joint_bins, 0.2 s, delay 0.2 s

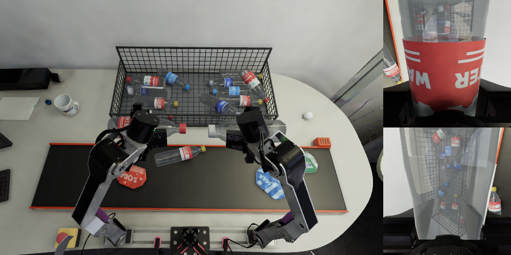R joints 36 94 135 -89 25 -64, 311 -164 450, 73 1 -68, -68 -1 -73, 47. L joints -40 98 140 -90 -29 62, 313 138 456, 76 -1 -64, 64 0 77, 51. Camera 2 2 1048, 45 0 -90, 1 -100 1

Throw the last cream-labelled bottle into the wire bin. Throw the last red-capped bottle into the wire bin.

118 139 137 163 127 109 215 138 136 130 169 128 149 199
